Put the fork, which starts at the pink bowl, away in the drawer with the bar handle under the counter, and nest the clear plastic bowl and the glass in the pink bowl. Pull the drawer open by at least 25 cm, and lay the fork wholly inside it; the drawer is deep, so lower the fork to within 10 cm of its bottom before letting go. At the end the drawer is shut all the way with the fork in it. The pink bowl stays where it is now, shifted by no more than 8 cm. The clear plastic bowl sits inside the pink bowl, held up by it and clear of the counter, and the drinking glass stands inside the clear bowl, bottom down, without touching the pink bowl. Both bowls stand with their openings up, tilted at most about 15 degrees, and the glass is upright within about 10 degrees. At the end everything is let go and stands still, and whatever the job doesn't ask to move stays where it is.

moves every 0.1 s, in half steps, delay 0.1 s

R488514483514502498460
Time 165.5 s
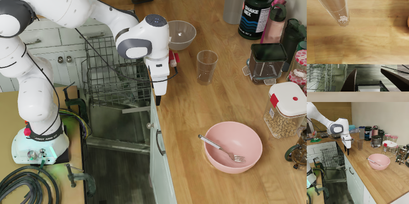C549 R502773498501600501515501401083e398652473

R479528467530502495460
R467540450541504491460
R459542438547504489460
R454540441548504485464
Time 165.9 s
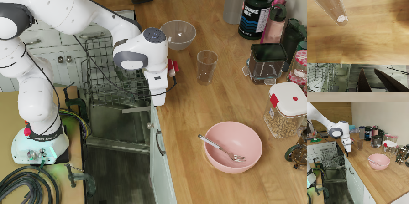C549 R500780491502598518514517402020e398652470

R454536450549506482481
R462542460543506478500
R473550467540508475500
R487558479529508472500
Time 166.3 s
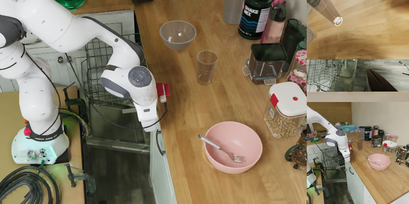C549 R495789482511591540513538409000e399652464

R502564487519510473500
R513564494507510477500
R520566496498508482500
R523564495494506483500
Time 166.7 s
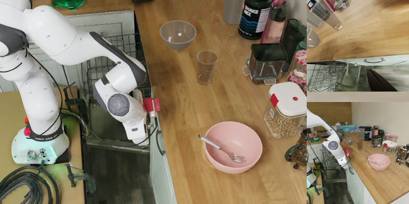C549 R495797481527584547514545412000e405653460

R527562493493506483500
R534560487493508483500
R537558484491508484500
R534548487494506487500
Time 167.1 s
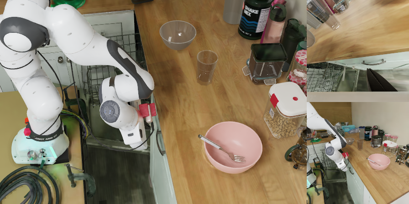C549 R496805482535582545515542411000e415654464

R530540490496504489500
R529534491497504490500
R525528494499504490500
R523522495499504490500
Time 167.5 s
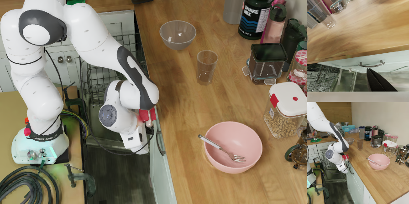C549 R499812481541581542515539409000e425656471

R522520495499504490500
R519518494499504490500
R519518494499504490500
R517516494499504492500
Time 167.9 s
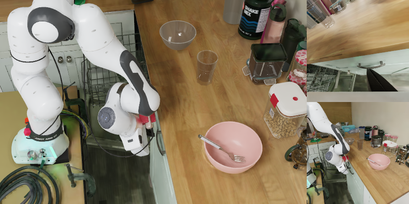C549 R500814481544580541515538409000e429657474

R517512493500504494500
R515506493
R515502493
R513500494
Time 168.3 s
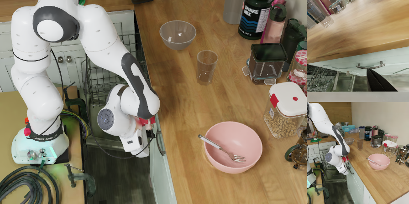C549 R501816481545580540515537408000e432658476

R513498496
R511498496
R509498495
R505500496
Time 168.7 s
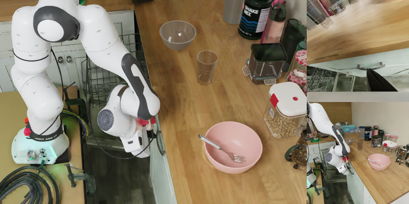C549 R502816480547579540515538408000e432658476

hold
hold
hold
hold
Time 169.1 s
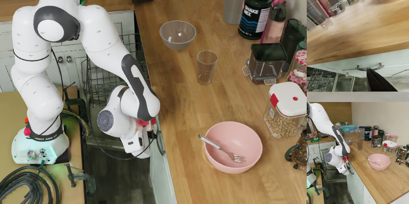C549 R502816480547579540514537408000e433658476

hold
hold
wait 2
R511512509
R520520517
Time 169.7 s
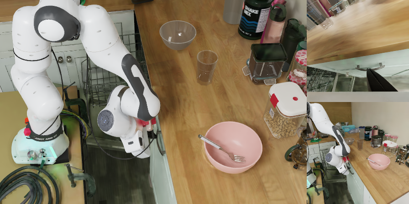C549 R503816480548578540514538408000e433659477

R521526519
R518534515
R513536513
R507532510
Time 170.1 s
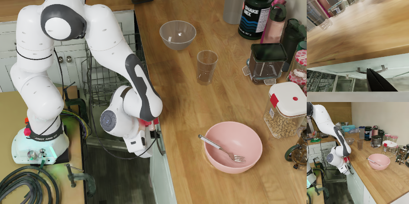C549 R506819482548578540514538409000e437661480

R504528507
R502524506
R500520506
R500518506
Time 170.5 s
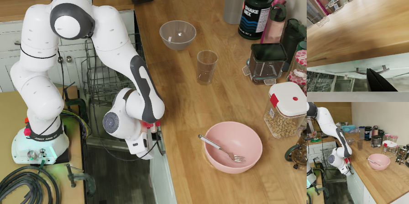C549 R507822482548579539514537408000e441663484

R500516506
R498514507
R498512507
R498512507
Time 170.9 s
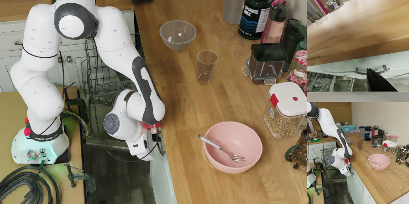C549 R507824482548579539514537408000e443664485

R498508507
R498506507
R498504507
R498504507
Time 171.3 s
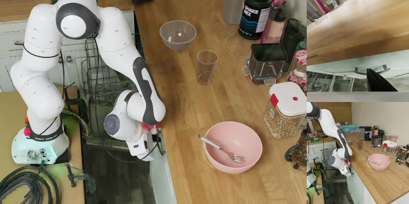C549 R507825482548579539514537408000e444665486

R496504508
R497502505
hold
R497502497
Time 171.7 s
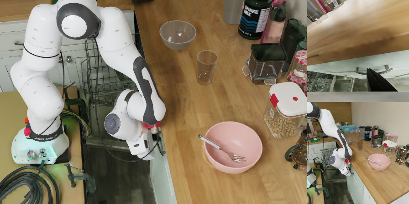C549 R507825483547579540515537408000e444665486

R498502494
R497500497
hold
hold
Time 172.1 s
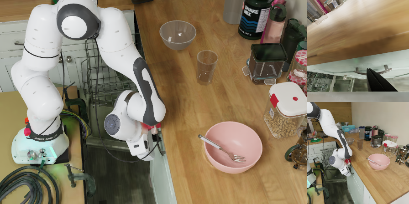C549 R507825483548579540514537408000e444665485

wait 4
R490508501
R485514499
R470520497501498504500
R454524494502498506500
R427524490504496513500
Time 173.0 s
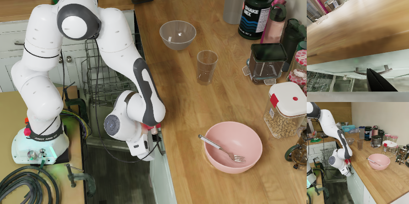C549 R507825483548578540515538409000e444665485

R403524485504492520500
R379522482505490528500
R359520478505490534500
R347516476503490537500
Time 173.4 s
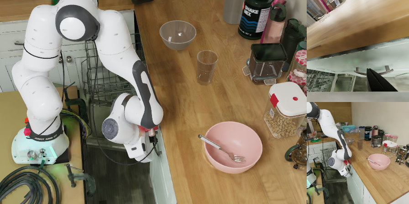C549 R502826482544578544517541410000e444665483

R343510475504490539500
R366484474500490538500
R393458474496492535500
R414444469493492532500
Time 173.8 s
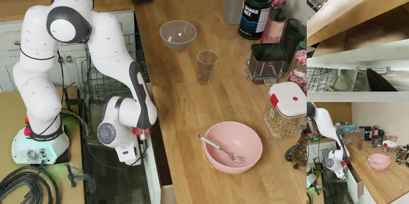C549 R486826480527583549517546413000e439662478

R438432470495492525500
R460424475499496517500
R476422478500498513500
R489418478498500507500
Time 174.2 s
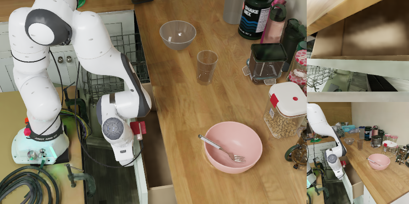C549 R474820473506589545515544411000e426656469

R499416477495502504500
R503406472492502502500
R507398468489500504500
R509378457485500507500
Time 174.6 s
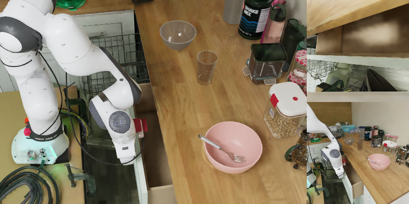C549 R472812468498591541515540410000e412653462

R512362446480498511500
R540378447478500505500
R566400451479502498500
R578428462480502496500
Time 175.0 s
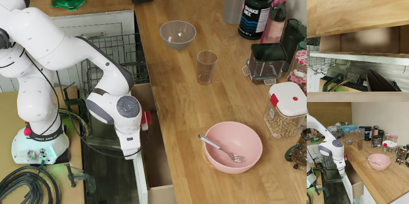C549 R476794460494595531516532407000e395653462

R559456475483502499500
R554472478485502500500
R550484480487504500500
R550490480487504500500
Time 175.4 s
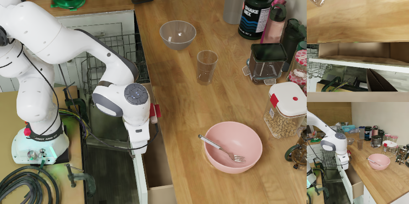C549 R483789458496596526517526405000e393653463

R550494480487504500500
R549496482487504498500
R545496483489504497500
R541494485489504497500
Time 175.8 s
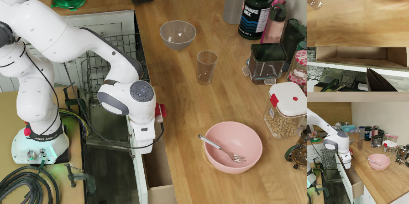C549 R489788456497597523517523404000e397652464

R538494488491504499500
R538492488491504499500
R539492490491504497500
R533492492491504499500
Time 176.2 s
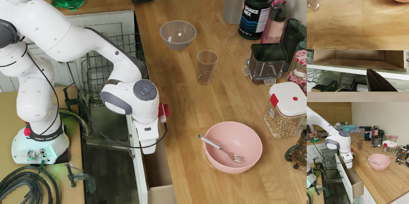C549 R492788455498598521517521404000e399652464

R527494493493502498500
R523494495494502500500
R521494493494502500500
R519494494494502500500
